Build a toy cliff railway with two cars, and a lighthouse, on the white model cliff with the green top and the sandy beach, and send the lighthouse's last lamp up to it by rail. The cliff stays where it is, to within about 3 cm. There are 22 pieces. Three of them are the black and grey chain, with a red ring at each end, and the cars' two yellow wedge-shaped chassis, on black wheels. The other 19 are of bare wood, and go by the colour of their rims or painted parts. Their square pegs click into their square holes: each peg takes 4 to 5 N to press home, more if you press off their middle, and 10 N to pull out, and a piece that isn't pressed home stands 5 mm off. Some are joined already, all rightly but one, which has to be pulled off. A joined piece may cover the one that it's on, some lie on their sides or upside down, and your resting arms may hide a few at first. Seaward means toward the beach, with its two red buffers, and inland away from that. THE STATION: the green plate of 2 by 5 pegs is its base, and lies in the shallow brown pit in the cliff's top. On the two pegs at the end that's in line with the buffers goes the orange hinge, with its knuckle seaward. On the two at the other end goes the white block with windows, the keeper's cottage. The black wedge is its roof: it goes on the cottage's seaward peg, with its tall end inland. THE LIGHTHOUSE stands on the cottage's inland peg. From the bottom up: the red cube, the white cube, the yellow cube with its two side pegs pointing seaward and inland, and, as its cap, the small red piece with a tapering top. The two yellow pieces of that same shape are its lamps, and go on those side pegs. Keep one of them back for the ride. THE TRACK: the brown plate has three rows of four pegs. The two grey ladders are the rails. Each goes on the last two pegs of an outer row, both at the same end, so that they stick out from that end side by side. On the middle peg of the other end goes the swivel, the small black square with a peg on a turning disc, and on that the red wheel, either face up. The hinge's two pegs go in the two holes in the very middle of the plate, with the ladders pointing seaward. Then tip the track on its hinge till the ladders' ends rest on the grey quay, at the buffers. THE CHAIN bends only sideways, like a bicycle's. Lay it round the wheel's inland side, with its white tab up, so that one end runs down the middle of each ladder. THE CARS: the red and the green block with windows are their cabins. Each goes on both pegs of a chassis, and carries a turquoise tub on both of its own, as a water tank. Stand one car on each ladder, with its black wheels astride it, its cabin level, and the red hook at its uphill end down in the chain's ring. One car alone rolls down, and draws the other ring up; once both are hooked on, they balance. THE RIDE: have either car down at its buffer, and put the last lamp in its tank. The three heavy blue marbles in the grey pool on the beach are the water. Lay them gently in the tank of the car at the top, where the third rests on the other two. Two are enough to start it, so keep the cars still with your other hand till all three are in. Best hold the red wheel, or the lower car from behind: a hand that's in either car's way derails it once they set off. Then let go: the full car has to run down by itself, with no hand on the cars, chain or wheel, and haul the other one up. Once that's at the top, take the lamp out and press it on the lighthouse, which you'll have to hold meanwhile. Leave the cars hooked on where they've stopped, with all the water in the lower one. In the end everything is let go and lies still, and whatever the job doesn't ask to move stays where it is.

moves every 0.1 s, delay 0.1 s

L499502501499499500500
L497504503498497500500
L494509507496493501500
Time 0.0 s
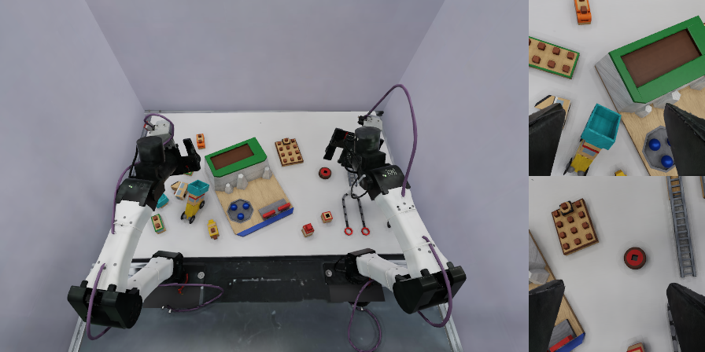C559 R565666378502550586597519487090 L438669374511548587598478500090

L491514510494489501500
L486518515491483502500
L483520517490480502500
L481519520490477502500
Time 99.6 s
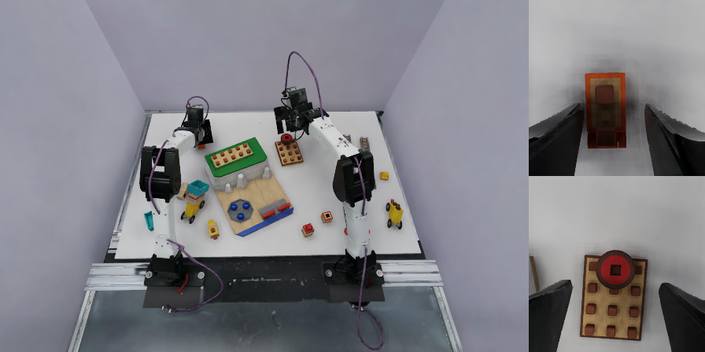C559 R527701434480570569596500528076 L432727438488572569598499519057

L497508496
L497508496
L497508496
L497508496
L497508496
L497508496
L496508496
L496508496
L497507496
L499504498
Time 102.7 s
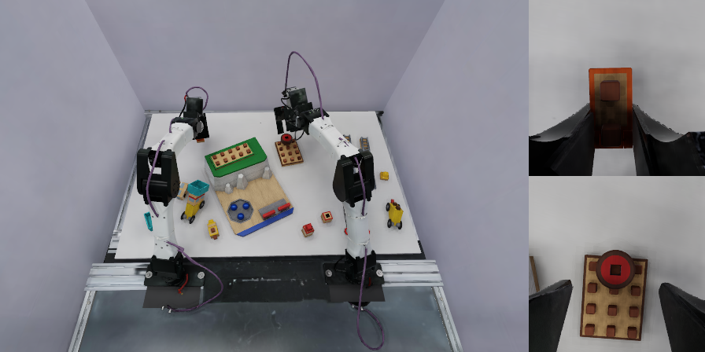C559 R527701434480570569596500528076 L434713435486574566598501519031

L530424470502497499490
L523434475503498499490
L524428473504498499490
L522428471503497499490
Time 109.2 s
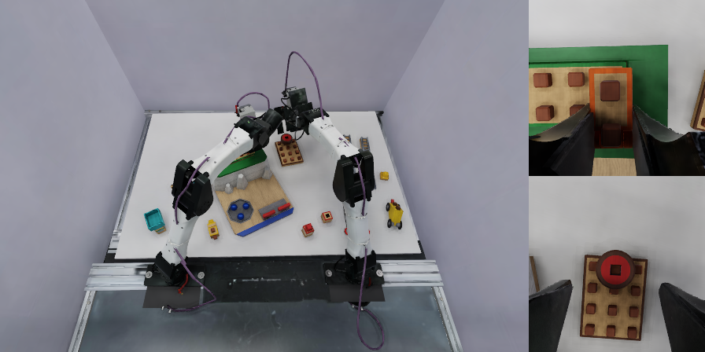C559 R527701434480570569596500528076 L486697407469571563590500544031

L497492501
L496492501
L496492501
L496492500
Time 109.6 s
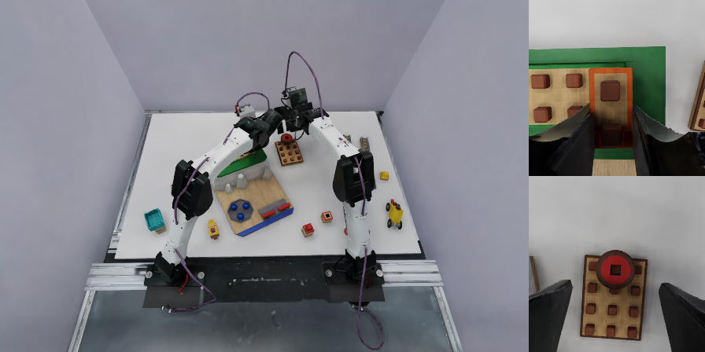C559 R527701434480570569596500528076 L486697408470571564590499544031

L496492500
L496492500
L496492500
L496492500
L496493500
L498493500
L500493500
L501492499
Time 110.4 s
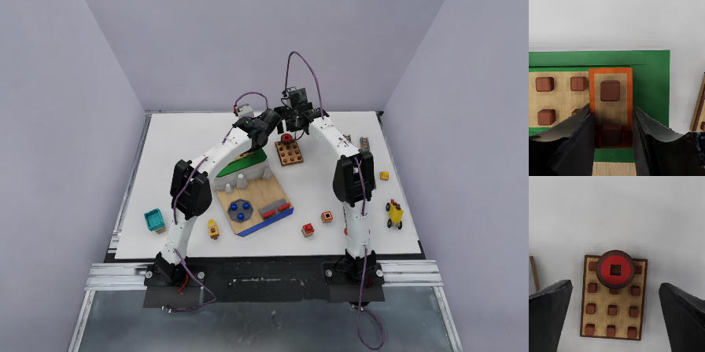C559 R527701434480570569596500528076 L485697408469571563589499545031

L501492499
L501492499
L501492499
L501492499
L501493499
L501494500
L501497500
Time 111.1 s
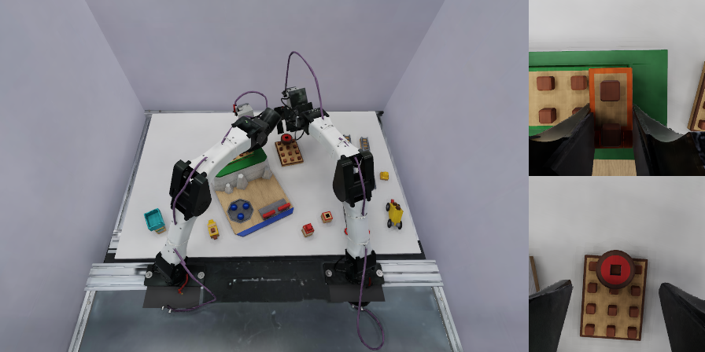C559 R527701434480570569596500528076 L485696408470571564590498544031

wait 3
L499500501
L498500502
L498500502
L499499501
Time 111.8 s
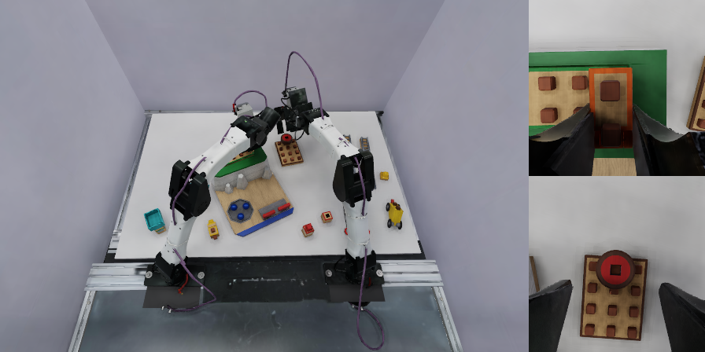C559 R527701434480570569596500528076 L485695408471571564590497544031

L500499501
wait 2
L501500500
L501501500
L500503500499500500490
L500505501
L500508501498500501490
L500510501
L500511501
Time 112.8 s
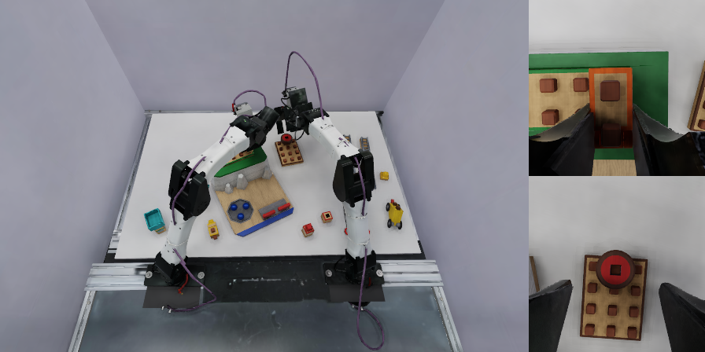C559 R527701434480570569596500528076 L484696408471572563590498544031

L501513501498500502490
L501514501498500502490
L501515501497500503490
L501515501497500503490
L501516501497500503490
L501516501497500503490
L501516501497500503490
L501516501497500503490
L501517501497500503490
L501515501497500503490
L500511500
L500509500
L500509500
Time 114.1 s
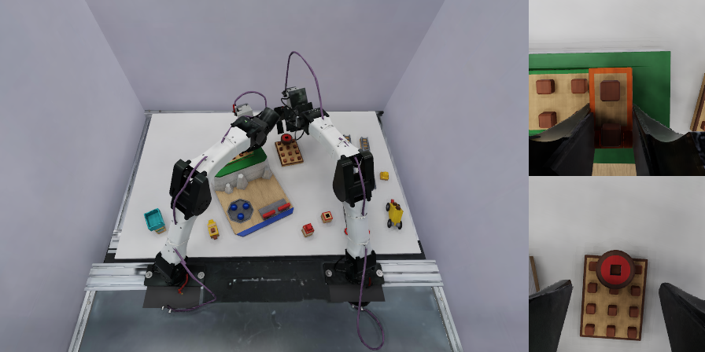C559 R527701434480570569596500528076 L484697408470572563590499544031

L500509500
L500509500
L500509500
L500509500
L500509500
L500509499
L499506499
L499503499
L499503499
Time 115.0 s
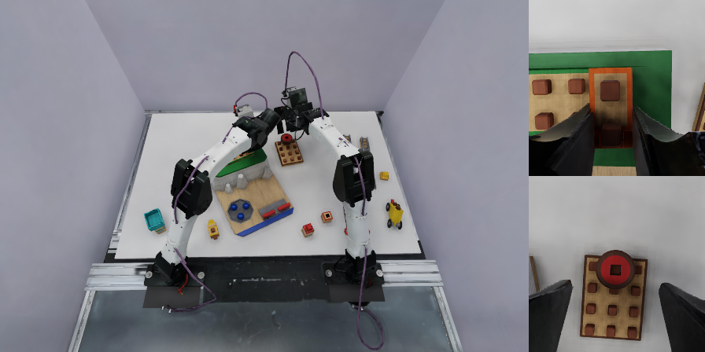C559 R527701434480570569596500528076 L485699408470572562590500544031

L499503499
L499506498
L499509497498500501490
L499516495495500501490
L499524493493501501490
L499531490491501501490
L499537488489501502490
L499540487488501502490
L499543486487502502490
L499545485486502502490
L498548484486502502490
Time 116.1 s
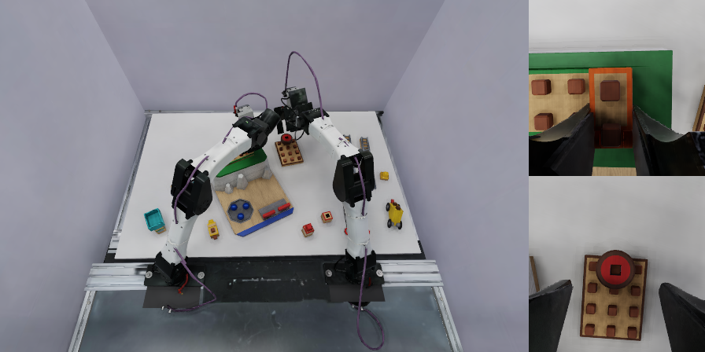C559 R527701434480570569596500528076 L485699408470572562590500544031

L498548484485502503490
L498549483484502503490
L498551482484502503490
L498554482483502503490
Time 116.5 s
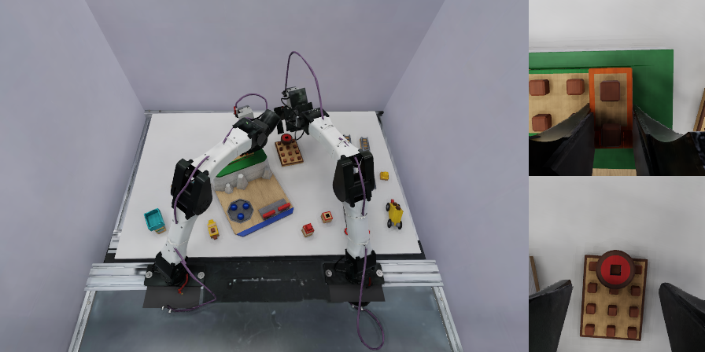C559 R527701434480570569596500528076 L485700408470572562590500544031

L498553482483502503490
L498553481483502503490
L498553482483502503490
L498553482483502503490
L498553482483502503490
L498553482483502503490
L498553482483502503490
L498553482483502503490
L498537487488501502490
L499522492493501501490
L499506498498500501490
L499491503503499500490
L500492503503500500526
L500493503503500500526
L500493502502500500522
L495495500
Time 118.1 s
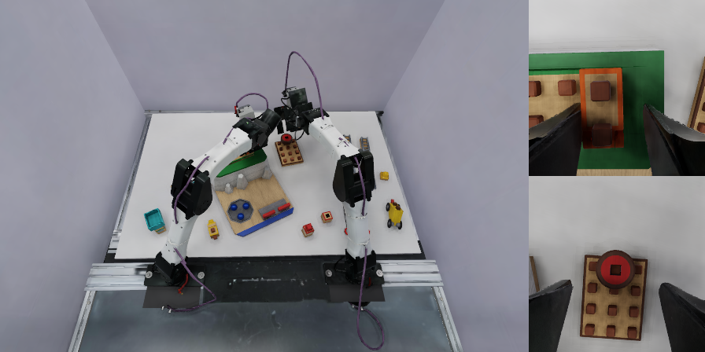C559 R527701434480570569596500528076 L486700409472572564590497543055

L494495499
L494495499
L494495499
L494495498
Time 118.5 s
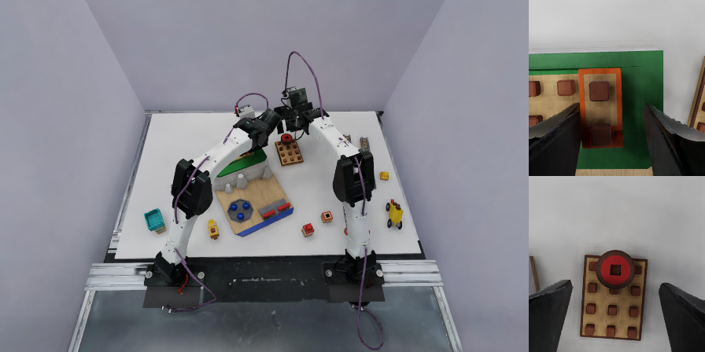C559 R527701434480570569596500528076 L486700409472572563590497543055

L494495498
L494495499
L494495499
L494495498
L494495498
L494495499
L494495499
L494495499
L494495499
L494495499
L494495498
L494496499
L494496499
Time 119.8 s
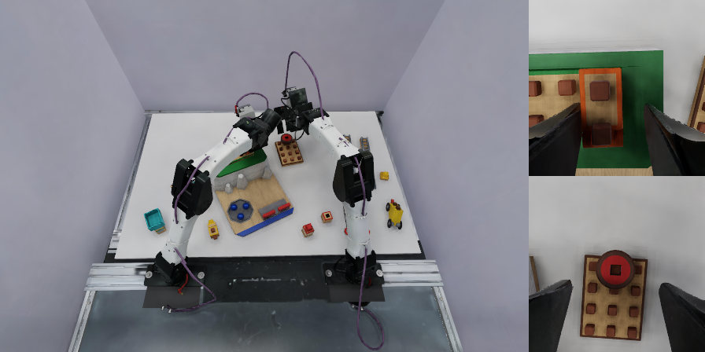C559 R527701434480570569596500528076 L486699409472572563590498543055

L494496499
L495496499
L495496499
L494497499
L495497499
L495498499
L495498499
L495498499
L495498499
L495498499
L495498499
L496498499
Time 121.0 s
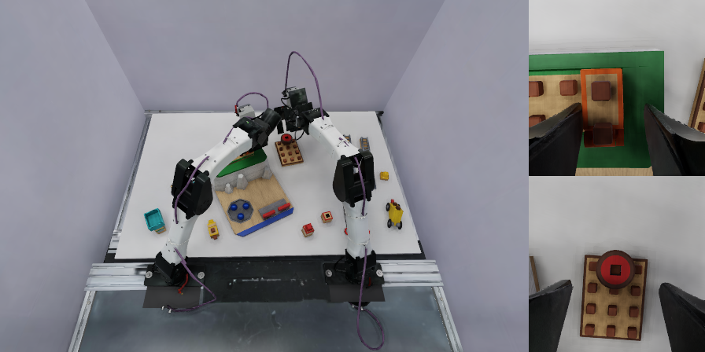C559 R527701434480570569596500528076 L486699409471572563590498543055

L496498499
L497498499
L502498501
L505497501502500497500
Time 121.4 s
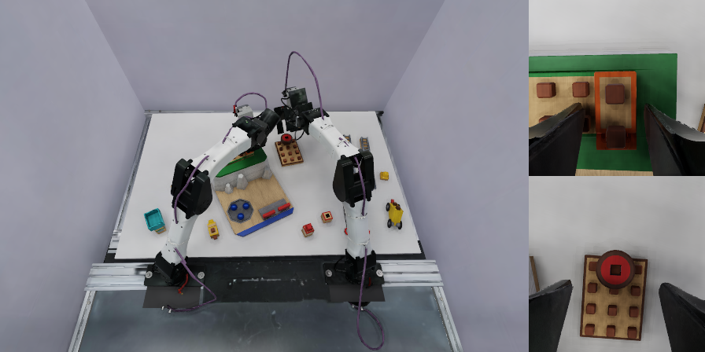C559 R527701434480570569596500528076 L483699409468572562590502544055

L507497502503500497500
L507497502503500497500
L507494502503500496500
L508491501503501496500
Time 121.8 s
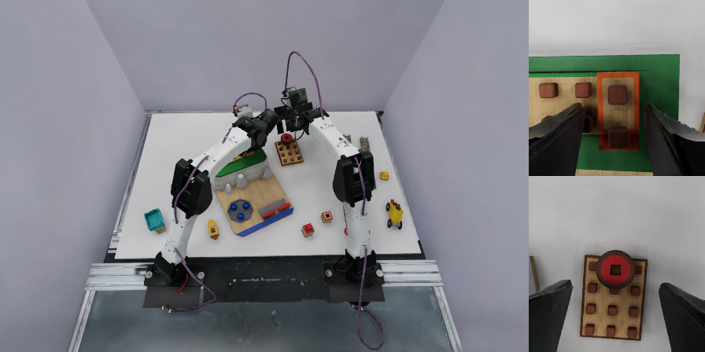C559 R527701434480570569596500528076 L483699408467572562589502545055

L509483499504501495500
L510474498505501495500
L511461497506501494500
L513449496508501493500
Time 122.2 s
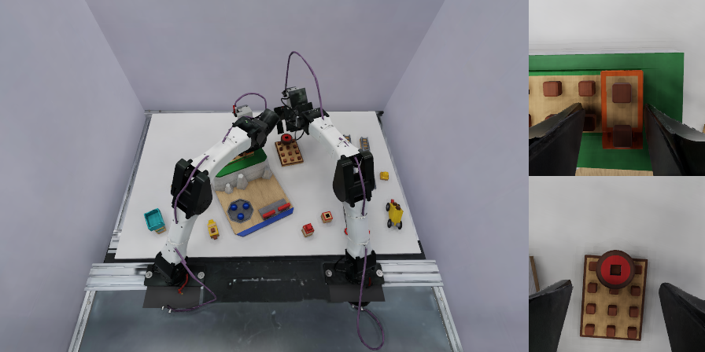C559 R527701434480570569596500528076 L482698408467572561589504545055

L506446493508499491500
L500451488505497490500
L488460481501495488533
L478463479499492484533
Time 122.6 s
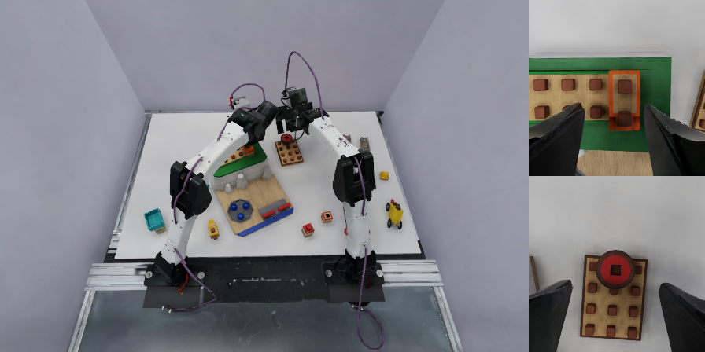C559 R527701434480570569596500528076 L481688407467571563589500546059

L482470481499493484524
L476477481497492482500
L476487479495492481500
L478496478492493481500
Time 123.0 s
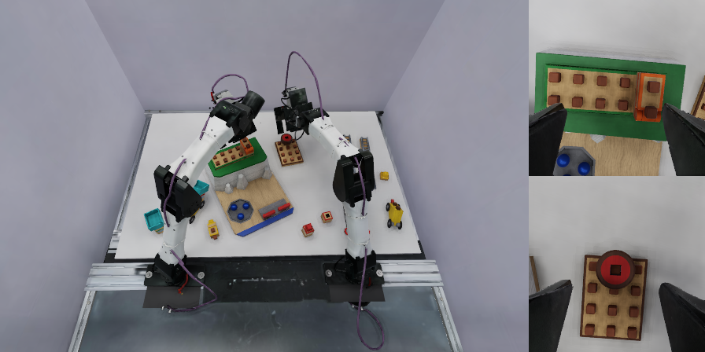C559 R527701434480570569596500528076 L473678403468573560585494553088

L475495477493492479500
L476491478494492478500
L479491478495493478500
L479489479496493477500
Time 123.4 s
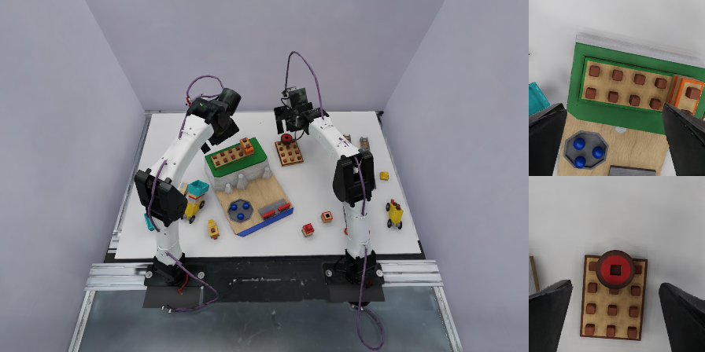C559 R527701434480570569596500528076 L458678397471582549576489564088

L479491479496493477500
L481493479496493478500
L481492480497493477500
L481492480498493477500
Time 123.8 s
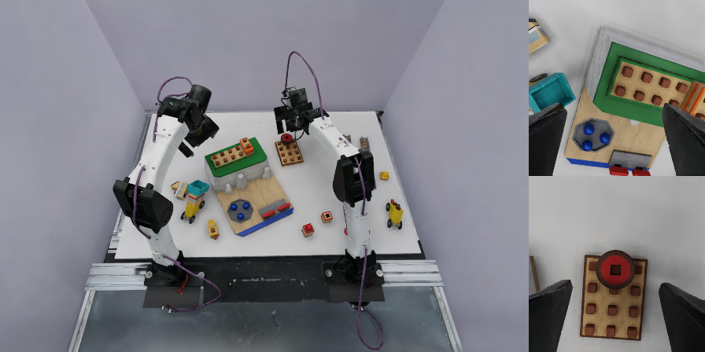C559 R527701434480570569596500528076 L446675391477588542568483572088

L483492481498494477500
L481491482499494477500
L481491482500495477500
L485493484500496478500
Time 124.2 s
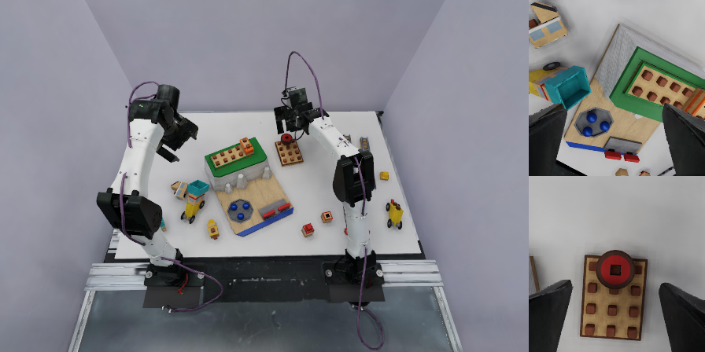C559 R527701434480570569596500528076 L433673385487592536553476581088

L485499483499497478500
L486505484497497477500
L492521487494498478500
L498531490491498480500
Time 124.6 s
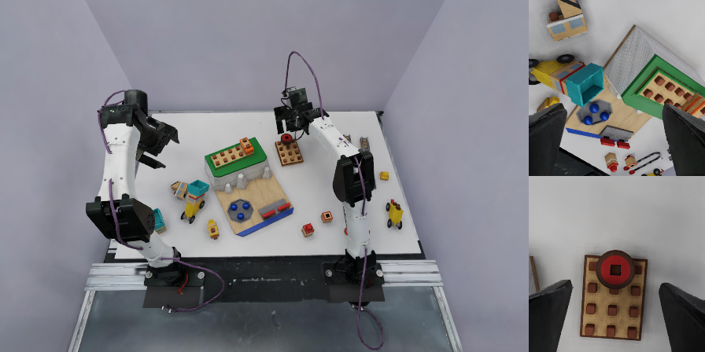C559 R527701434480570569596500528076 L421674379496595531539473588088

L508530496493501484500
L513533501493502485500
L512539505492501486500
L510547506490500486500
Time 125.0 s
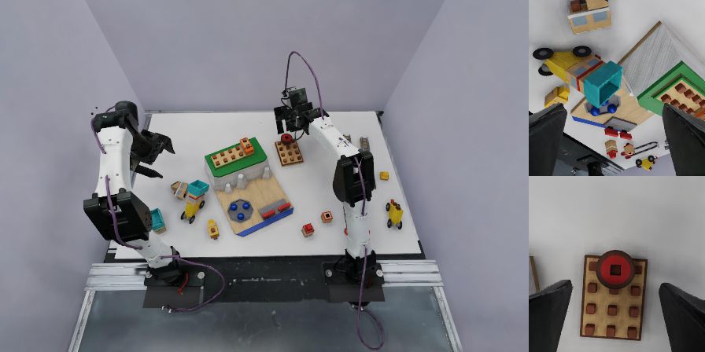C559 R527701434480570569596500528076 L418682375504598521534479592088

L509536509494500489500
L509535510495499489500
L509534509495499489500
L509538508494498488500
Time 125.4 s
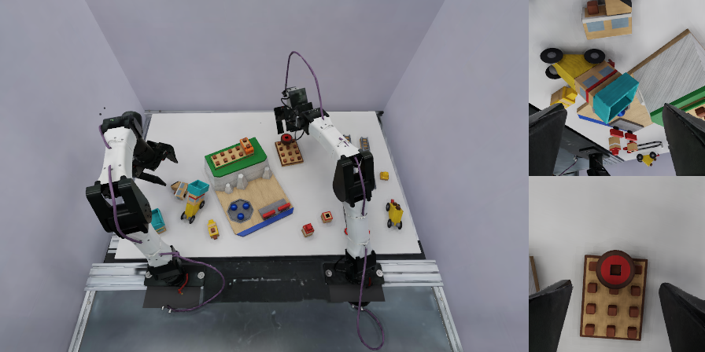C559 R527701434480570569596500528076 L418695373511599507531490595088

L509536507494498488500
L510531508496498489500
L510524508498498490500
L510521508499499490500
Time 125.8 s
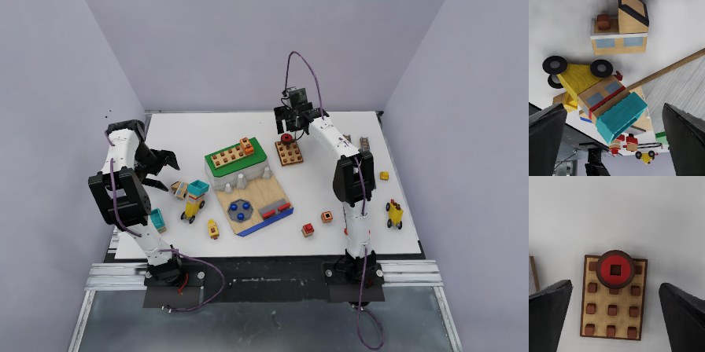C559 R527701434480570569596500528076 L417705373515599497529499596088

L511521507498498490500
L511519506498499491500
L512516506499499491500
L512511506501499492500
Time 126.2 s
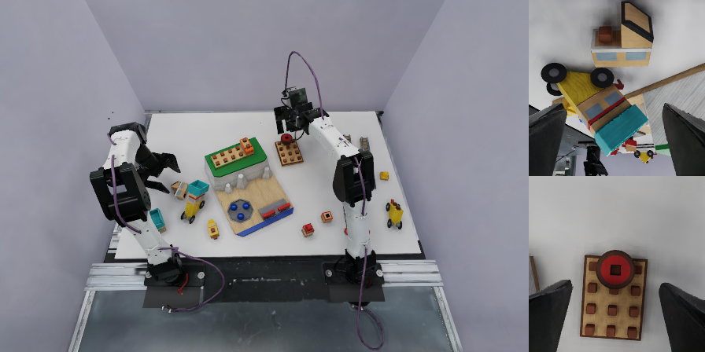C559 R527701434480570569596500528076 L416710373518598493528502596088

L512511505501499492500
L512512504500498492500
L511513505499498491500
L511513505499498491500
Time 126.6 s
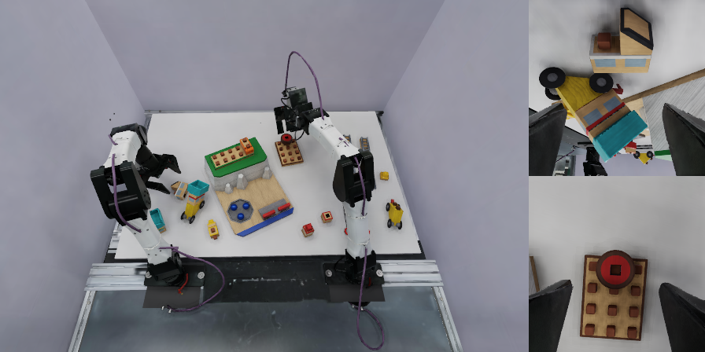C559 R527701434480570569596500528076 L416712373518598492527503596088

L512510505500498491500
L512506506502499492500
L513503506503499493500
L513503506503499493500
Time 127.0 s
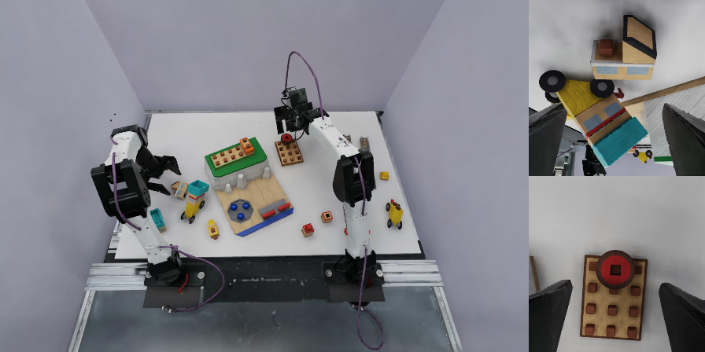C559 R527701434480570569596500528076 L416714373519598490527505596088

L513503505502499493500
L513503505502499493500
L513503505502499493500
L513503505502499493500
L513503505502499493500
L513503505502499493500
L512503504502499493500
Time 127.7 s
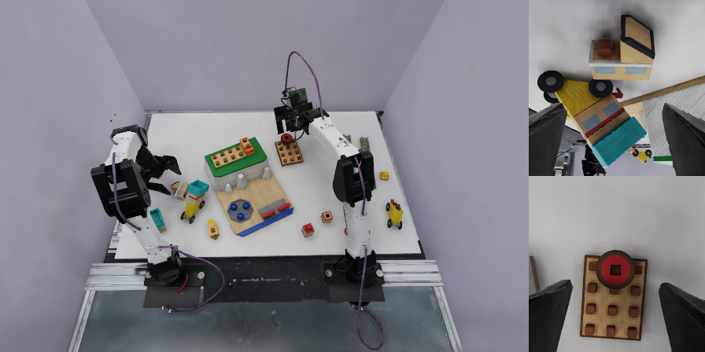C559 R527701434480570569596500528076 L416714373520597490527504596088

L509502504502499495500
L506501503501499496500
L504501502
L503501502
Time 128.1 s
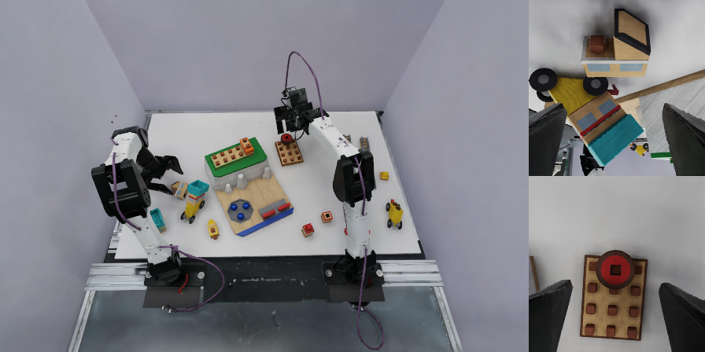C559 R527701434480570569596500528076 L418715374524597492526502597088

L503501501
L503501501
L503501501
L503501501
L502501501
L502501501
L502501501
L502500501
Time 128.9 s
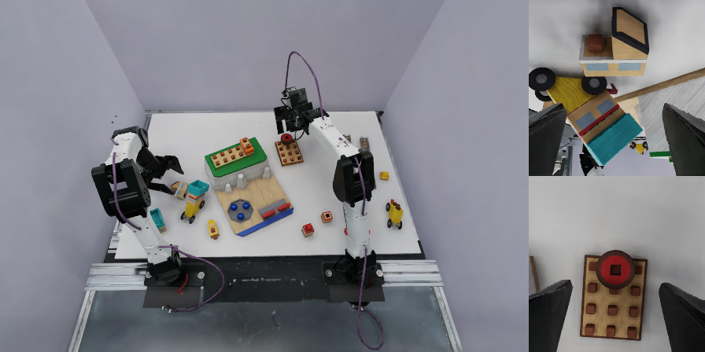C559 R527701434480570569596500528076 L418715374525596492526501597088

L502500501
L502502500
L502504500
L503510500
L505515499500499500500
L506519500501498499500
L506522501
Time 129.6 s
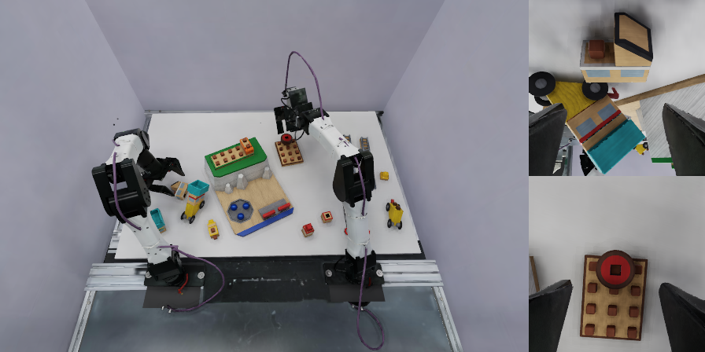C559 R527701434480570569596500528076 L419718373526596491526502597088

L505521504
L504519506
L504513506
L504511505
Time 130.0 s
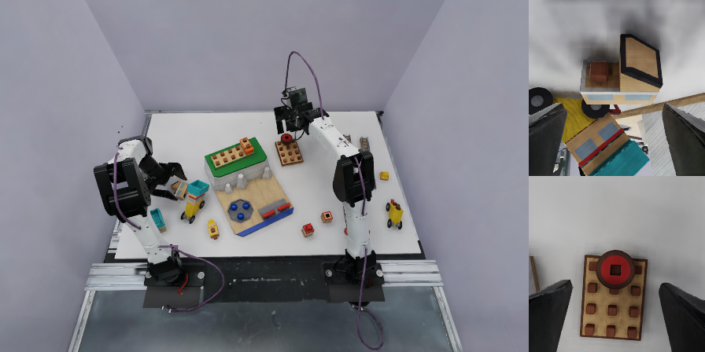C559 R527701434480570569596500528076 L420724372527596492525502597088

L504509504
L504510503
L504508502
L504508502
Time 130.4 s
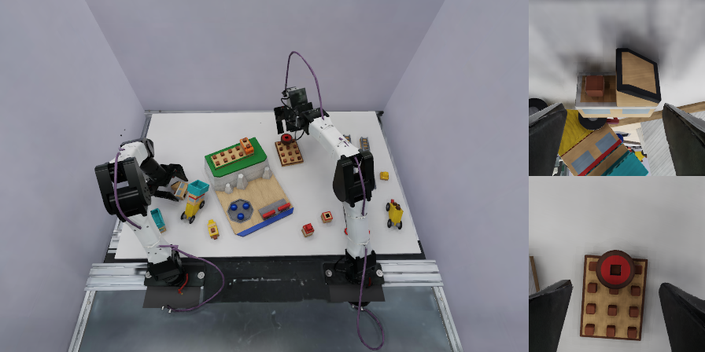C559 R527701434480570569596500528076 L420727373526596493525501597088

L504508503
L504507502
L504506502
L504505501
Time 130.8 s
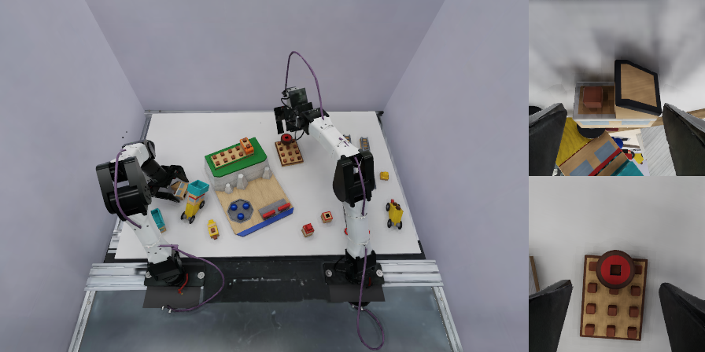C559 R527701434480570569596500528076 L420729373526596493525500597088

L503503502
L503502501
L503501501
L503501501
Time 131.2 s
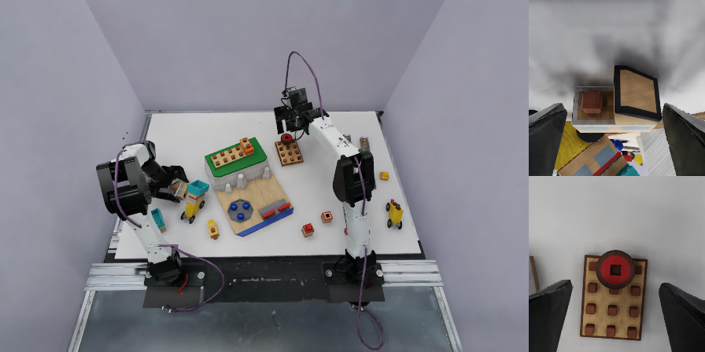C559 R527701434480570569596500528076 L420730373526596493525500597088

L504500501
L504500501
L504500501
L504500500
L503500500
L503500500
L502500500
L502500500
L502500500
L502500500
L502500500
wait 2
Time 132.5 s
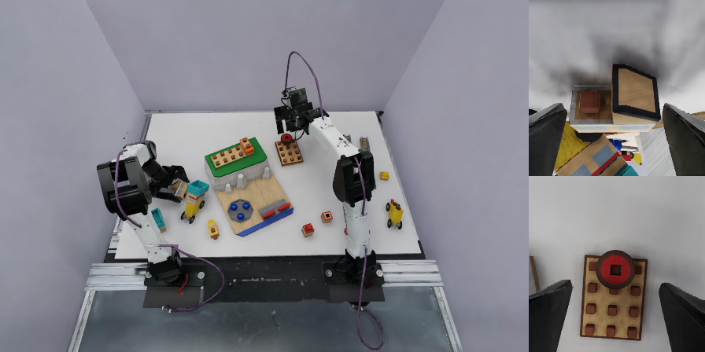C559 R527701434480570569596500528076 L421730373526596493524500597088

hold
hold
hold
L500500500500500500462
L500500500500500500462
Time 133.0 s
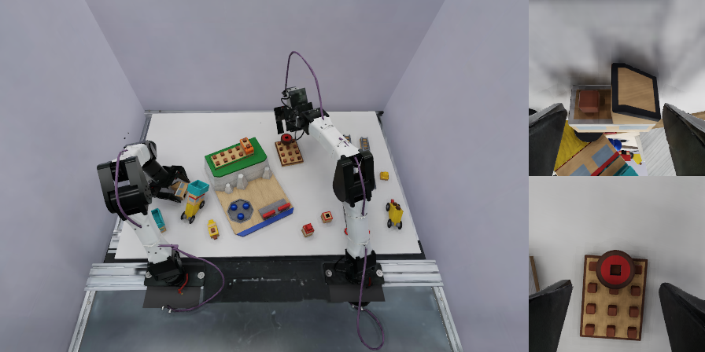C559 R527701434480570569596500528076 L421730373526596493524500597088

L500500500500500500472
L500500500500500500488
L499500500500500500488
L500500500500500500488
L500497500
L499494500
L500485500
L500476500
L499464501500502501490
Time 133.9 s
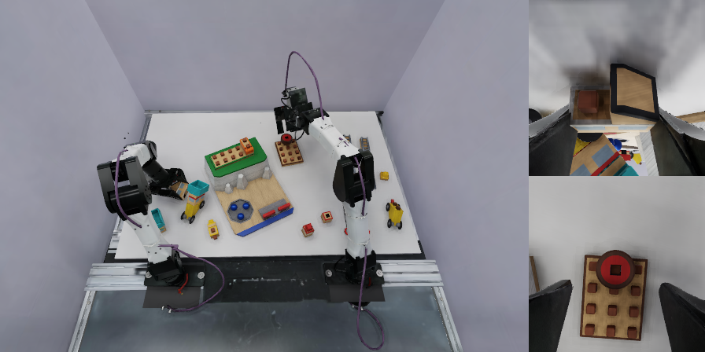C559 R527701434480570569596500528076 L421730373527596492524501597063

L498453504502503503490
L497448505504507505490
L496447501505511508490
L494449498505517511490
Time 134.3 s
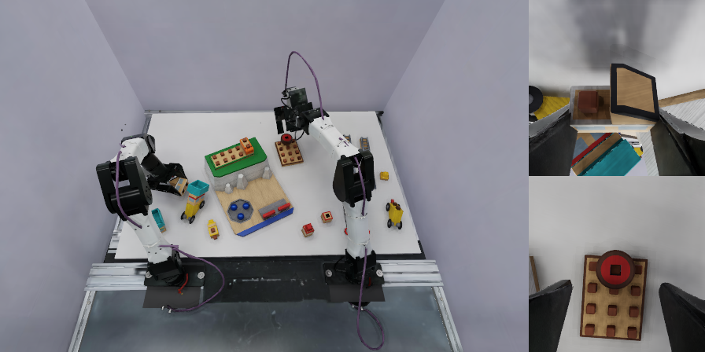C559 R527701434480570569596500528076 L421723375527596492525501597063

L491451497506521514490
L489454497507524516490
L488455496508525517490
L487455496509526517490
